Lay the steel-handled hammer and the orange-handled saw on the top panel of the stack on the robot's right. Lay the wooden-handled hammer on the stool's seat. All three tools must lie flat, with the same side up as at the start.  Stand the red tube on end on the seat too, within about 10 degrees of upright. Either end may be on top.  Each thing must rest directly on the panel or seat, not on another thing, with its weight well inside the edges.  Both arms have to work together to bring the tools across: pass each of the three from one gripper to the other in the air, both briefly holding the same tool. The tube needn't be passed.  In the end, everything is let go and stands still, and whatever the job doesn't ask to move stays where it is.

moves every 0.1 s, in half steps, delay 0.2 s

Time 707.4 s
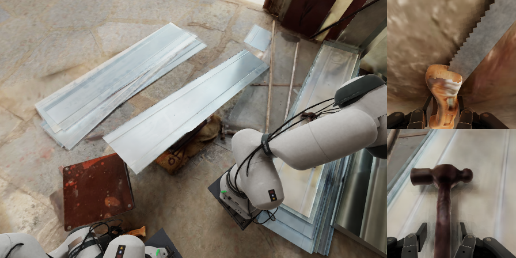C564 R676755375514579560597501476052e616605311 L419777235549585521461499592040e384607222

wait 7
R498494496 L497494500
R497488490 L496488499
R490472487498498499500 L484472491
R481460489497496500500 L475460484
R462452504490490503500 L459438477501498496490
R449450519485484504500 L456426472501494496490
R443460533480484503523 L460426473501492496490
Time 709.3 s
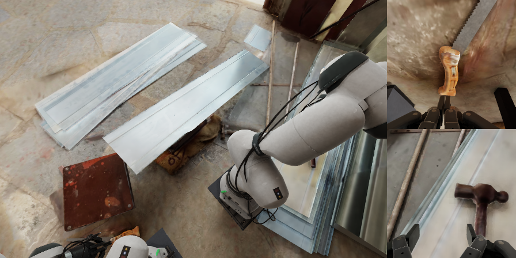C564 R659740381503588547600500493073e601591317 L404753229549583526455498589003e403585220

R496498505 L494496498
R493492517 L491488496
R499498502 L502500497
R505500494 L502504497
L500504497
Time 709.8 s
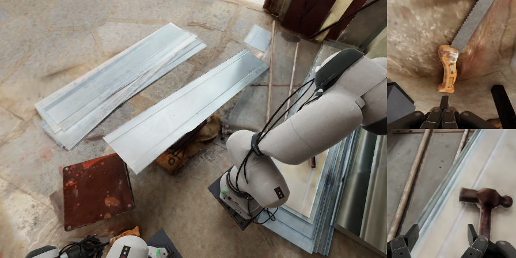C564 R658740382503589546600500494074e599590319 L404752229549583527455498589000e405584219

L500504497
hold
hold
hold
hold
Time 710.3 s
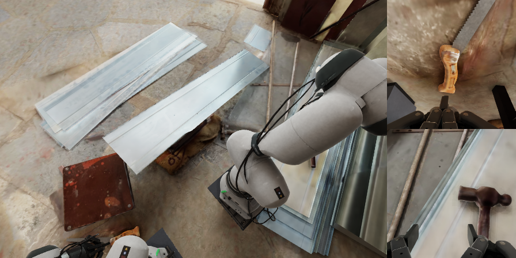C564 R658740382503589546600500494074e599590318 L404752229549583527455498589000e405584220

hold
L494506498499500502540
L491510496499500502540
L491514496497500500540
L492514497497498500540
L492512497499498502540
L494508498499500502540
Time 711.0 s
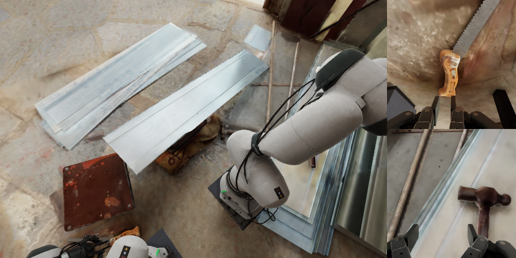C564 R658740382503589546600500493074e599590318 L402755228549584525455500589029e403586220

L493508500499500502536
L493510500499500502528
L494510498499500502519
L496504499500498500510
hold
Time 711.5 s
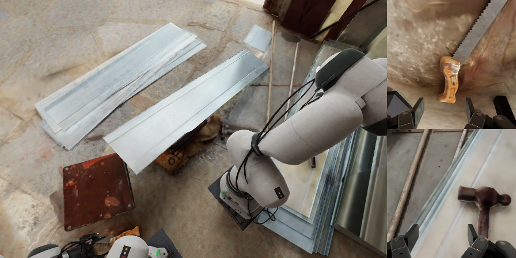C564 R658740382503589546600500493074e599590318 L401757227548584524455500589068e401587221

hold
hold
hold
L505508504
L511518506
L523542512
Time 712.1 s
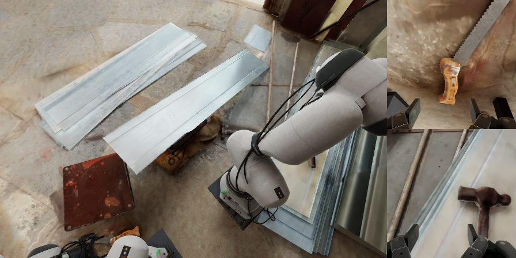C564 R658740382503589546600500493074e599590318 L400757227548584525454500589074e400589221

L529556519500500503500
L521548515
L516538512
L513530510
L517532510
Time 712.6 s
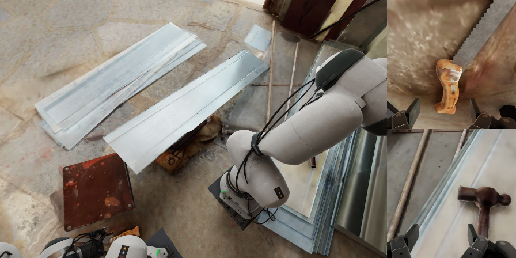C564 R658740382503588546600500493074e599590318 L406767231547584525454500589074e392597222

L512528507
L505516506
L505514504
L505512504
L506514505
